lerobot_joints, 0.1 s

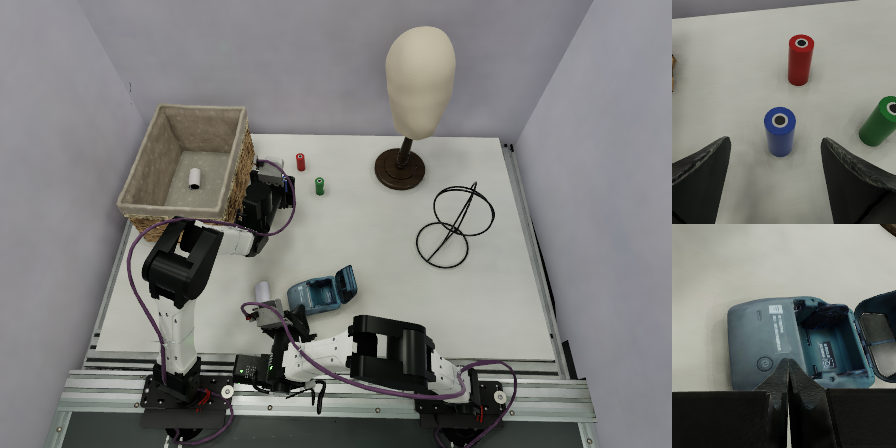R joints 86 124 76 -35 79 56, 184 60 57, 98 -3 -20, 6 -89 45, 0. L joints -21 120 60 49 -12 -2, 534 135 81, 97 -16 -19, -16 -99 0, 64. Camera -134 -28 991, 51 1 -86, 2 -100 0
{"right_j1.pos": 86.0, "right_j2.pos": 124.0, "right_j3.pos": 76.0, "right_j4.pos": -35.2, "right_j5.pos": 79.0, "right_j6.pos": 55.7, "right_grip.pos": 0, "left_j1.pos": -21.3, "left_j2.pos": 120.1, "left_j3.pos": 60.4, "left_j4.pos": 48.9, "left_j5.pos": -11.7, "left_j6.pos": -2.2, "left_grip.pos": 67}

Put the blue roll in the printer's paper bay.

{"right_j1.pos": 85.6, "right_j2.pos": 125.7, "right_j3.pos": 75.4, "right_j4.pos": -34.8, "right_j5.pos": 73.1, "right_j6.pos": 56.3, "right_grip.pos": 0, "left_j1.pos": -21.2, "left_j2.pos": 122.3, "left_j3.pos": 61.3, "left_j4.pos": 50.2, "left_j5.pos": -11.9, "left_j6.pos": -2.2, "left_grip.pos": 67}
